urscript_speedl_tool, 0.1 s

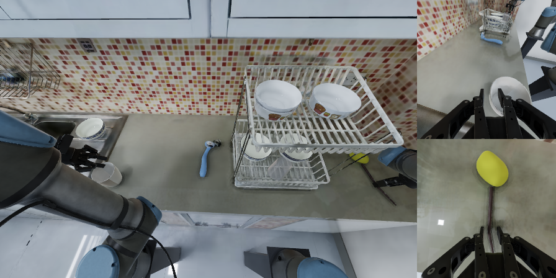R 793 736 235, -2 99 14, 99 0 12, 35. L -509 646 321, 73 68 9, 22 -10 -97, 37. Camera 758, -2 82 57, 100 2 0

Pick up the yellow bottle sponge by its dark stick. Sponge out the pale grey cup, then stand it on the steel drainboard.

speedl(in_tool([-0.002, 0.001, 0.013, 0.00, -0.04, 0.05]), a=5) # right
rq_move(254) # right
speedl(in_tool([0.001, -0.001, 0.007, 0.00, 0.00, 0.00]), a=5) # left
rq_move(255) # left
